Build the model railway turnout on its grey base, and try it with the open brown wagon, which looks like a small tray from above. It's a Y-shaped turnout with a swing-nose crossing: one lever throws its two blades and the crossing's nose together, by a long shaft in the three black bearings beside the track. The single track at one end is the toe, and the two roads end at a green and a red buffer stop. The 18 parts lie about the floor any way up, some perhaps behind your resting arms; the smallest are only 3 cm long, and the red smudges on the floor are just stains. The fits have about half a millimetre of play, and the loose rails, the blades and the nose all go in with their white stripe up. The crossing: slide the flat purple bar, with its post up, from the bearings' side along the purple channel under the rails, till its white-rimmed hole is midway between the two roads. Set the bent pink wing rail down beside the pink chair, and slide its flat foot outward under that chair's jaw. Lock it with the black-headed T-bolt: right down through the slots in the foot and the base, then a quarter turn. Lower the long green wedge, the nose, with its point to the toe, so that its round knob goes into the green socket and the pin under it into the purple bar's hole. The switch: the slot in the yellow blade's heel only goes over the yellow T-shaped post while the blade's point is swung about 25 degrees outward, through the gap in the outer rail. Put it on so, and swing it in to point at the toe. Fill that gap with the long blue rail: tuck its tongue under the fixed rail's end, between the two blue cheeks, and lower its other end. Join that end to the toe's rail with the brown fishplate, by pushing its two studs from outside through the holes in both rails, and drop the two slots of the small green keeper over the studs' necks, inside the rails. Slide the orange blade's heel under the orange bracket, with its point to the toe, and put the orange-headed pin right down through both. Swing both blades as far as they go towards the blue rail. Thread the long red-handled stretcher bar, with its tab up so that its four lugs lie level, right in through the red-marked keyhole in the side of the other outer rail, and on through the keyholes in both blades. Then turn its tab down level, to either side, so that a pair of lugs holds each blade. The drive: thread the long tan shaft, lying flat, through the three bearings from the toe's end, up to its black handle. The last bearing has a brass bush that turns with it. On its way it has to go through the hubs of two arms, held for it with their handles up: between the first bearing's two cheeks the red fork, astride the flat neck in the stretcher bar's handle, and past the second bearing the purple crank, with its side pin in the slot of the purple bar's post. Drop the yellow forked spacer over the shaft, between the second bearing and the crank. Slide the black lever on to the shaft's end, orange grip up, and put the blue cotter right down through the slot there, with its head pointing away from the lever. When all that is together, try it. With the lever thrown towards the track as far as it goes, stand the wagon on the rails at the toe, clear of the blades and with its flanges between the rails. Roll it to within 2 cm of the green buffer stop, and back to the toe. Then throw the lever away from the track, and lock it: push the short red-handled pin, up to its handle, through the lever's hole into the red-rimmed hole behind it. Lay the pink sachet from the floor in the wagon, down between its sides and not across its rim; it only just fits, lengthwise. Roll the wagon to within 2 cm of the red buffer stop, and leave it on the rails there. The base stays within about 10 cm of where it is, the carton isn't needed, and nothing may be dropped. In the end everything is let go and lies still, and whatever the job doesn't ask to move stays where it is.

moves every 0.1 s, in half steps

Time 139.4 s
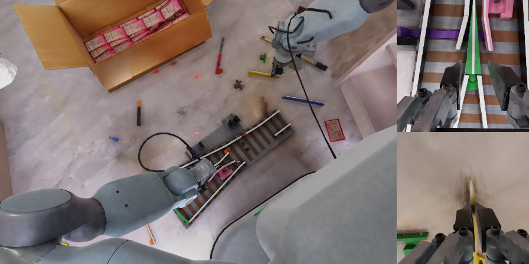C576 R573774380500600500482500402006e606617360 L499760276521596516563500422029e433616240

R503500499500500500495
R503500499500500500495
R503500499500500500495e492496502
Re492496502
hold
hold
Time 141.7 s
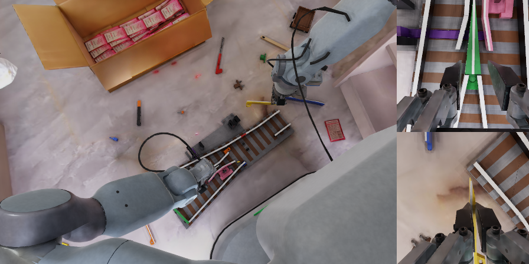C576 R566756342500600501495501400006e607603363 L499760276521596516563500422029e433616240

R489496443498496499495
R487498436500494500495e469512499
R482500417497494501495e463516498
R491500444
R489502443500496500495
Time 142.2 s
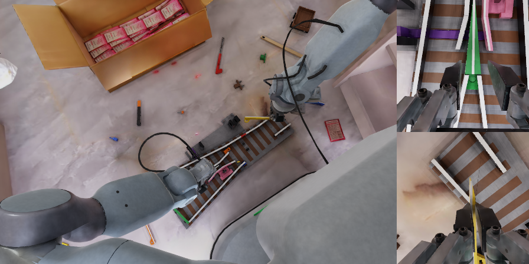C576 R563755328501600501498501400006e601606362 L499760276521596516563500422029e433616240

R484504437502494501495
R483504415497494501495
R489504440
R487506444497496501495
R485510438499494502495
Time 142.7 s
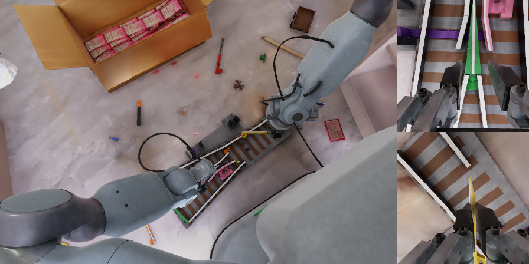C576 R560757314501600501502501400006e595613361 L499760276521596516563500422029e433616240

R484512425497494501495
R489510443
R488514456499496502495
R491520466499494502495
R494522470500494500495
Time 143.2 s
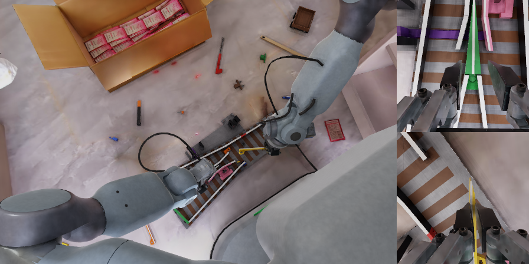C576 R558760301500600500507500400006e589621358 L499760276521596516563500422029e433616240

R491518480
R493514481500498500495
R494510487
R495510490502498501495
R493510488502496501495
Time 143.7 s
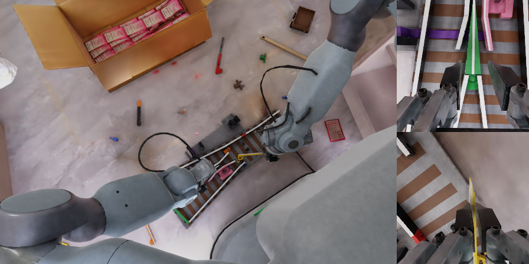C576 R557763297500600501509501400006e586625355 L499760276521596516563500422029e433616240

R494510487e507520493
R495510490e510520495
R498506496
hold
R498502503
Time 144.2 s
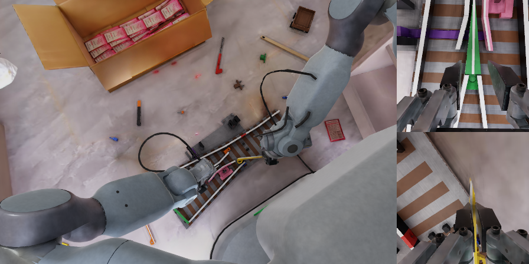C576 R556764295500600501510501400006e586628354 L499760276521596516563500422029e433616240

R498502503
hold
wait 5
R500506500
R500512500
R501514498
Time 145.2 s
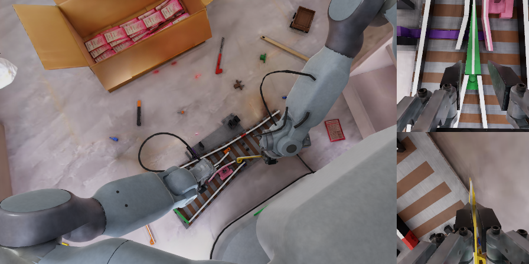C576 R556766295500600501510501400006e586629354 L499760276521596516563500422029e433616240

R501514498
R502508497
R501504498
hold
R499502497
Re510506499
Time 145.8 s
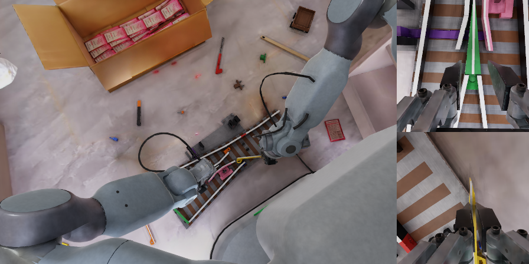C576 R556767295500600501510501400006e586630353 L499760276521596516563500422029e433616240

R499504497e510508499
hold
hold
R503502499
hold
hold
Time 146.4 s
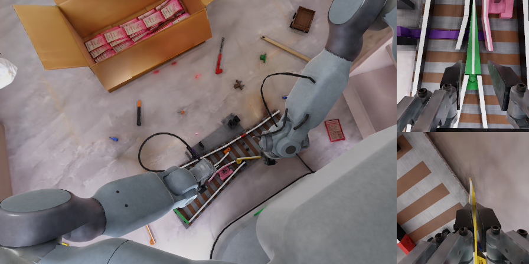C576 R556768295500600501510501400006e588631353 L499760276521596516563500422029e433616240

R502502497
R501502498
R499502497
R498502499
R500502500
R500506500
R500508500
R500510500
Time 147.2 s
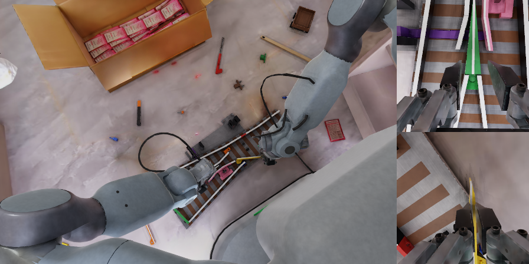C576 R556769295500600501510501400006e587632353 L499760276521596516563500422029e433616240

R500510500
R500506500
hold
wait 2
R497500508500488500495
R495500516499476502495
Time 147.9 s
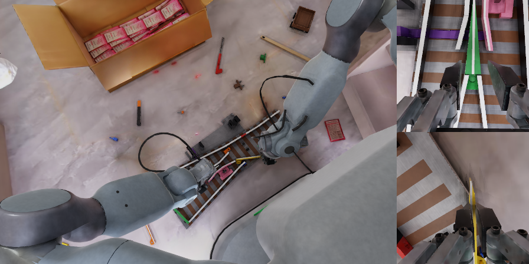C576 R556770296500600501515501401006e586631353 L499760276521596516563500422029e433616240

R493500522500472500495
R493500522500472500495
R490500522500470500495
R490500522500470500495
R493500515500484500495
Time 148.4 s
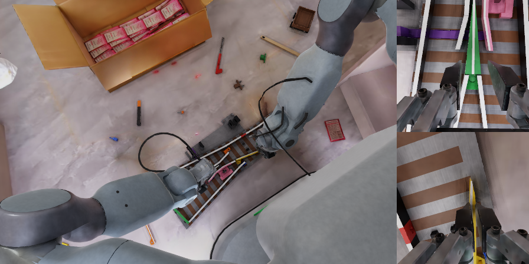C576 R554770301500600500539500408006e579625354 L499760276521596516563500422029e433616240

R492500512500486500495
R491500513500482500495
R491500513500482500495
R491500513502482501495
R491500513502482501495
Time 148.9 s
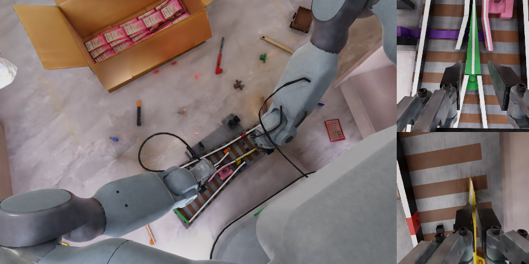C576 R552770304499600500552501415006e575622353 L499760276521596516563500422029e433616240

R490500512501482498495
R492500509501488498495e500498500
R497500505e511504502
hold
hold
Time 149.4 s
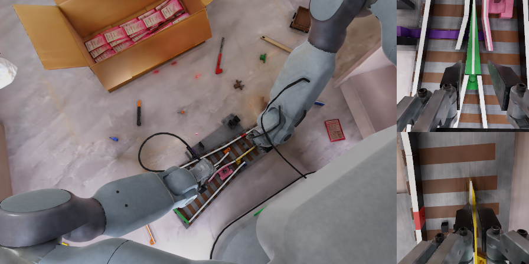C576 R551770305500600501558501419006e573622353 L499760276521596516563500422029e433616240

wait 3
R500500500500500500514
R500500500500500500512
R500498500500500500509
hold
hold
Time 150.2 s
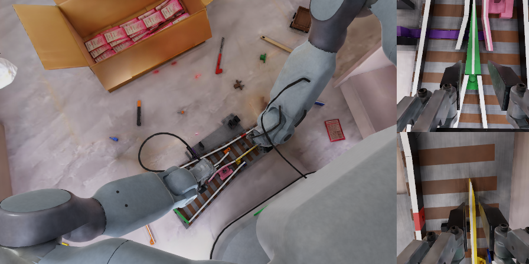C576 R551770305500600501558501419016e574621353 L499760276521596516563500422029e433616240

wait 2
R498480499
R498460499
R496450499
R498448499
R498468499
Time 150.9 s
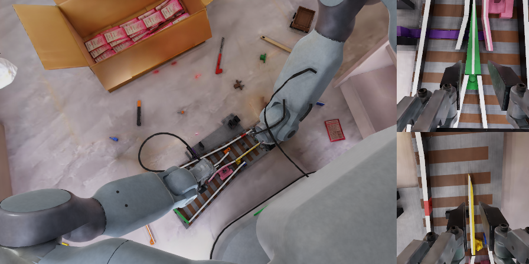C576 R551761305500600501558501419016e575615356 L499760276521596516563500422029e433616240

R498488499
hold
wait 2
R500500500500500500505
R500500500500500500505
hold
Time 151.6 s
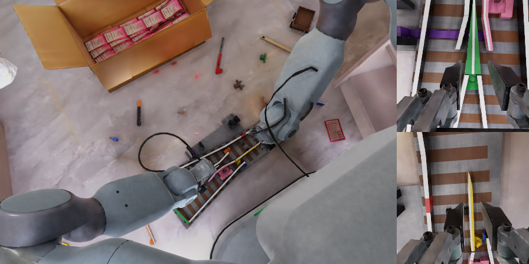C576 R551760305500600501558501419020e575614356 L499760276521596516563500422029e433616240

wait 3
R504500501e500500500
R517502504499504494500e502498501
R534502506498510489500e502494501
R550500511498516484500e502490504
R562498514499522480500e504486505
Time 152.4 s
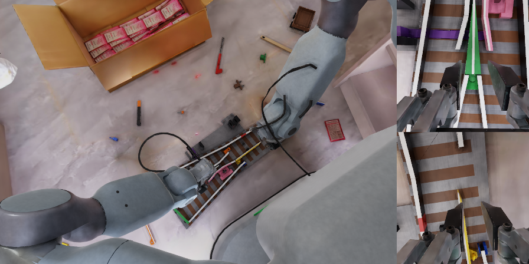C576 R559760306509600498550494414021e576612357 L499760276521596516563500422029e433616240

R572494514496526476500e506484506
R581488512496530473500e507480507
R586484511495534471500e509478508
R586478503496538469500e509478508
R582472498496542469500e509476508
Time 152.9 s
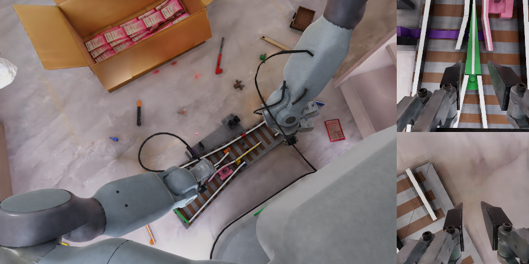C576 R580755305532594487518480404021e578608358 L499760276521596516563500422029e433616240

R575466491494546470500e510472507
R565462488494550470500e512472508
R553460484494552472500e512472508
R540458478493552474500e510472507
R527458477495554475500e511472505
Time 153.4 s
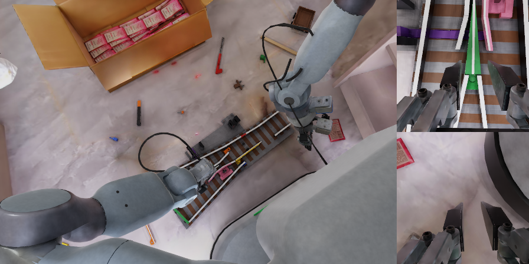C576 R594744298543581461466475409021e580601360 L499760276521596516563500422029e433616240

R510460478496554476500e511474505
R496462481494554480500e511474505
R484466485495554482500e511474505
R474472493498554484500e512474503
R466476497499550487500e512476503
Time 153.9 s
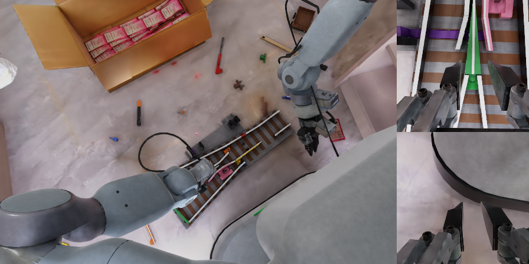C576 R591735292531572438423480439021e583594361 L499760276521596516563500422029e433616240

R462478504499546490500e511478502
R461482508500542493500e511480502
R462486511500538493500e509482501
R465490513499532494500e506486502
R470494516499526497500e506488502
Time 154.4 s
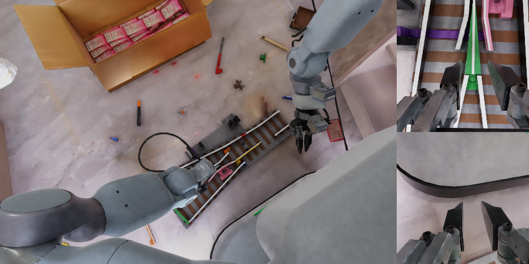C576 R581730293512569429406485469021e585590361 L499760276521596516563500422029e433616240

R479496515501520498500e506490502
R488498511501512498500e504494501
R494500506e500496500
hold
R501502503
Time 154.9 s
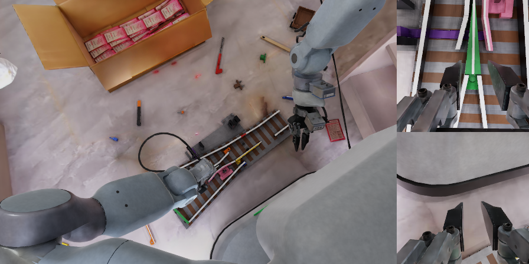C576 R578730294508570429404486476021e586589362 L499760276521596516563500422029e433616240

R501502503
R501502503
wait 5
R497502501e498500499
R493502500501506498500e500500500
R488504500501514496500e502502501
R487504498499520494500e502504501
R483508501500528493500e504506501
R478512505501534491500e508508503
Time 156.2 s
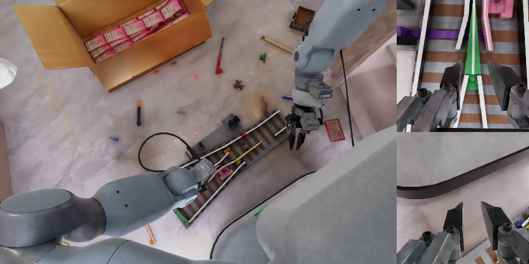C576 R574731295497570428401490494021e586590362 L499760276521596516563500422029e433616240

R475514510499538490500e509510501
R472518518500542488500e509512501
R474522526502546487500e509512501
R475526534503550485500e511512502
R479532544505552484500e511512502
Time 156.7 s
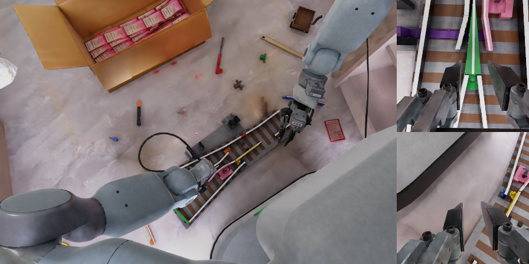C576 R565737301476572435407501536021e588593362 L499760276521596516563500422029e433616240

R485536552505554484500e511514502
R494538561505556482500e511514502
R506542568506556480500e513514502
R514544574508556481500e513514502
R525544578509556479500e512514500
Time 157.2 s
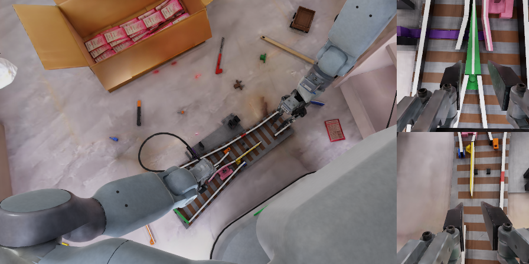C576 R564747319460581457438511578021e591596362 L499760276521596516563500422029e433616240

R538544582510554478500e512512500
R545542582510552480500e512512500
R554540578510550480500e512514500
R564536575509548479500e512512500
R565530569508544481500e510510499
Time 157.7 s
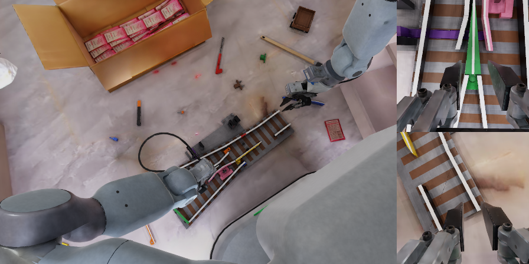C576 R577757340462591484483510598021e594599363 L499760276521596516563500422029e433616240

R568526561509540482500e509510501
R568524554508536484500e509510501
R563518546507532485500e509508501
R557514537506528487500e507506500
R546510528505522489500e504506501
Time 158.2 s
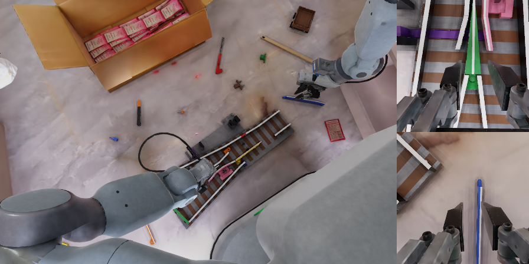C576 R592761353472596501513503599021e596601363 L499760276521596516563500422029e433616240

R536508518504516493500e504504501
R520504510502508497500e503504499
R511502502e503502499
hold
hold
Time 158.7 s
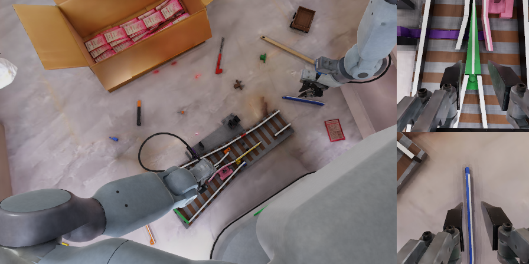C576 R595762355474597504518501598021e597602363 L499760276521596516563500422029e433616240

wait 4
R498516499
R499532497503502499500
R498524496e540518500
R496520495e552512501
R492520505
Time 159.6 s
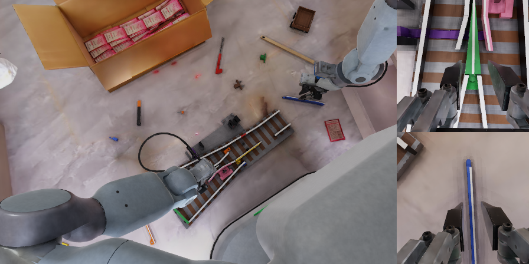C576 R596767355475597505519500598021e603605363 L499760276521596516563500422029e433616240

R490524501
R496516499e527512499
R496512499e533508497
R492512505
R492512502
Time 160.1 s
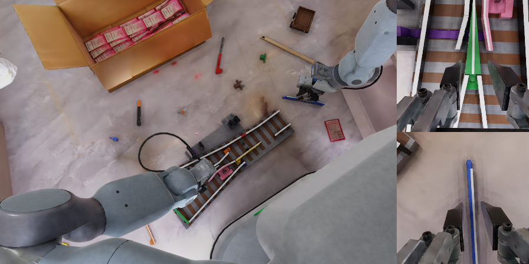C576 R596771355475597505519500598021e607609362 L499760276521596516563500422029e433616240

R494512501
R494514501e517512496
R493512500e518510498
R494506501
R494502498
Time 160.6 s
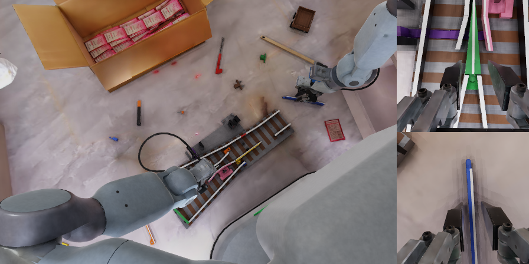C576 R595774355475597505519500598021e609611361 L499760276521596516563500422029e433616240

R496500499
hold
R497500498502500501479
R496500499502500501479
R495500497500500500487
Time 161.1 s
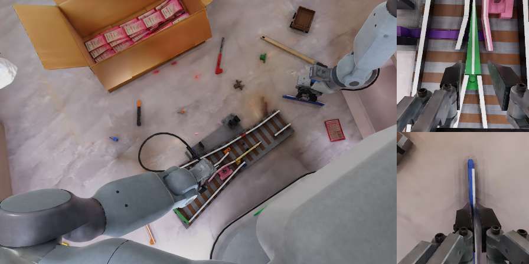C576 R596774355475597506520499598006e609611361 L499760276521596516563500422029e433616240

R496500495500500500495
R496500495500500500495
R496500495499500502495
R495500497
R495500497
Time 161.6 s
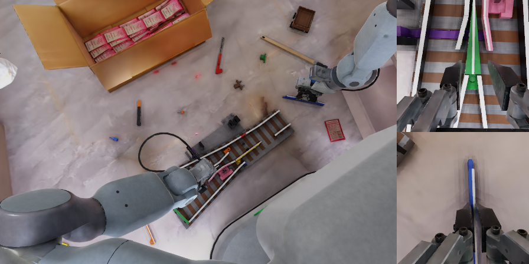C576 R595774355475597506520499598006e609610361 L499760276521596516563500422029e433616240

R496500499
R496500499
R496500499
R496498499
R496500499
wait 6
R490468486501484498495
R484436473501470496495
R474436459499470494495
R468452450501474496495e482454505
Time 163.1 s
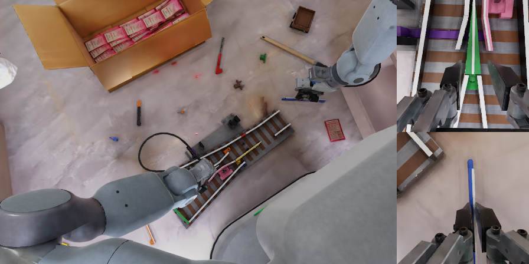C576 R591764350476597502501498600006e603602363 L499760276521596516563500422029e433616240

R468462446501476496495e491466503
R459470445499480497495
R453476443499480497495
R451480440499480497495
R454484439499480497495e471496498
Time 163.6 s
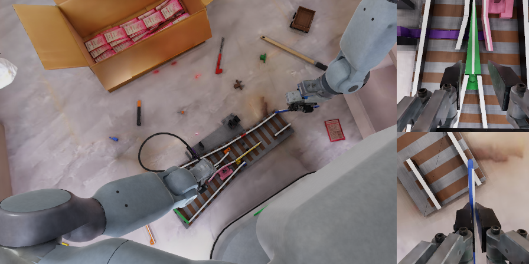C576 R581758337480598498483498598006e596598363 L499760276521596516563500422029e433616240

R454488439499480497495e473502497
R451490440498482499495
R450494437498482499495
R453498436499482497495
R455498437499482497495
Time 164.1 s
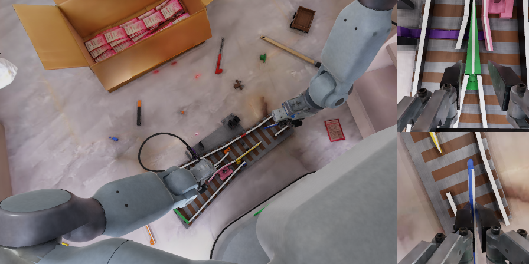C576 R569757323482598495467499594006e586600361 L499760276521596516563500422029e433616240

R455500437499480497495
R454504439499480497495
R454506439499480497495
R458510444499478497495e480528490
R463512454499480497495e496530495
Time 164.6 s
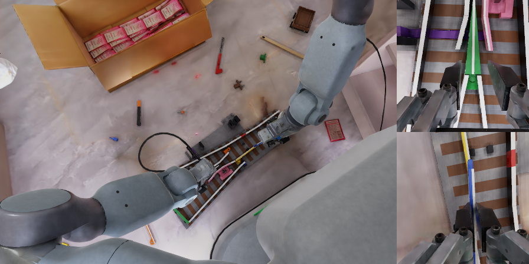C576 R558759309486599492450500587006e575605358 L499760276521596516563500422029e433616240

R468510465499486497495
R474508471501486498495
R481506478500490500495e512522500
R488510485501490498495e526524505
R492512490499490497495
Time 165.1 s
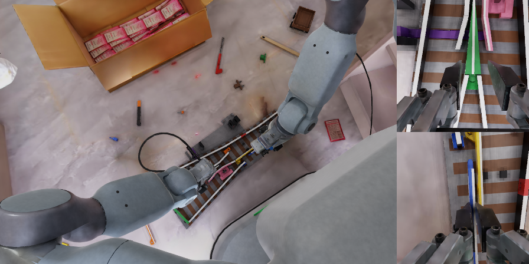C576 R553761303488599491441501581006e575610357 L499760276521596516563500422029e433616240

R489512488498488499495
R492510495501490498495e510518499
R494510494501490498495e518520502
R494510491500492500495
R494510494501492498495
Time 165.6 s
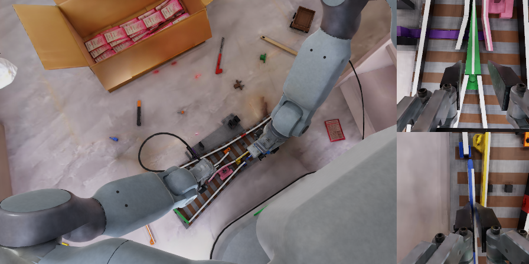C576 R551764300490599490435501576006e576614356 L499760276521596516563500422029e433616240

R498506496501494498495
Re509506501
Re512504503
hold
hold
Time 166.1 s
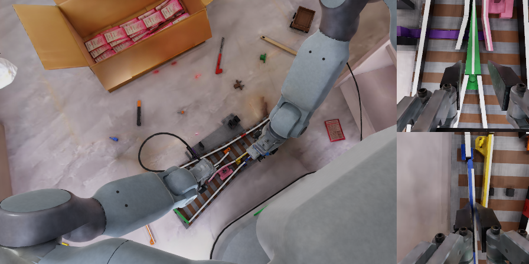C576 R551764300490599490433501574006e576615356 L499760276521596516563500422029e433616240

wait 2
R504500501
R504500501
R503508499
R503514499
R501516498e514520500
R499514497e516520498
R499514497
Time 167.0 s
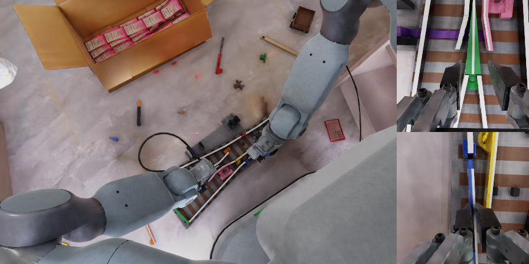C576 R551767300491599490433501574006e578618356 L499760276521596516563500422029e433616240

R498516499
R498512499
R497504498
R497502498
R497502498
R497502498
R497502498
R497502498
R497502498
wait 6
R494502494
R491502492500502500495
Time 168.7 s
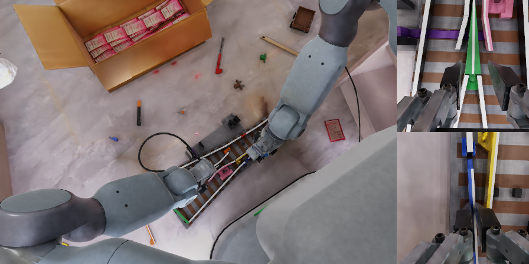C576 R551769300491599490433501575006e578620355 L499760276521596516563500422029e433616240

R489504491
R489504491
R491502492
R491502492
R491502492
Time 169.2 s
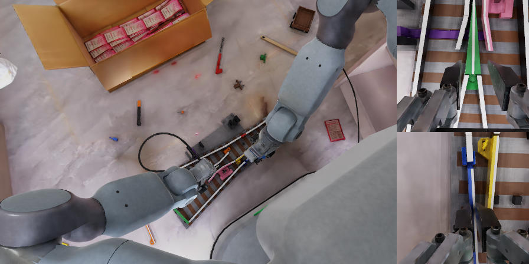C576 R549769298491599490434502575006e577621355 L499760276521596516563500422029e433616240

R489502491e504512498
R493502493e506510499
R497502498
hold
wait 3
R498502499498500503495
